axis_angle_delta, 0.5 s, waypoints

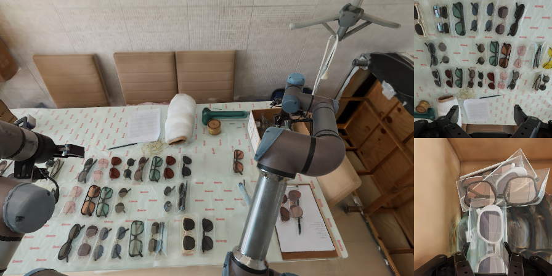R 777 -514 108, 0 -7 -100, -5 100 -7, 54. L 365 361 439, 48 -2 -87, -1 100 -3, 88. Camera -70 -62 989, 66 -2 -75, -4 -100 -1

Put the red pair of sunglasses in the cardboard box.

right position: -1.3 3.0 9.8; rotation: 0.23 -0.03 -0.97 3.5; gripper: 7.4
left gripper: 8.8
